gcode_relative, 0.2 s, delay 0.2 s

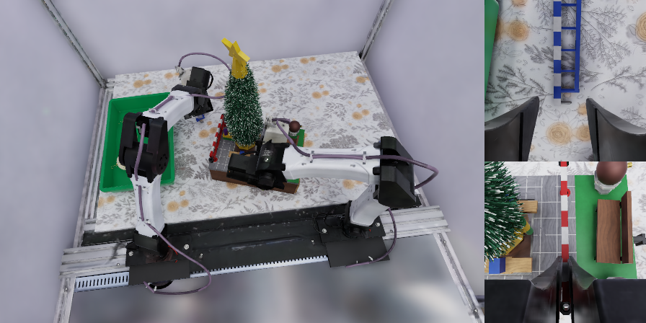R 222 -70 162, 83 -26 -50, -30 -95 0, 7. L 492 163 58, 61 17 -78, 27 -96 0, 54. Camera -167 44 881, 46 -3 -89, -11 -99 -2

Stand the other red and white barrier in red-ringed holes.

T1 G91 G1 X0.2 Y1.3 Z-6.1 A-1.2 B0.5 C0.0 S0.0
T2 G91 G1 X0.0 Y0.0 Z0.0 A0.0 B0.0 C0.0 S54.3
